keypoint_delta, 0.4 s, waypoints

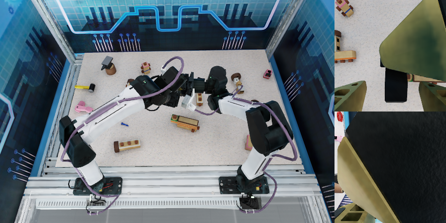R -2 668 500, -100 -5 4, 4 -99 -13, 24. L -17 690 468, 11 81 58, 96 6 -28, 58. Camera 933, -2 87 49, 100 2 0

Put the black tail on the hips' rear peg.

R500500500501488498499512502 L502505502496500501505500500
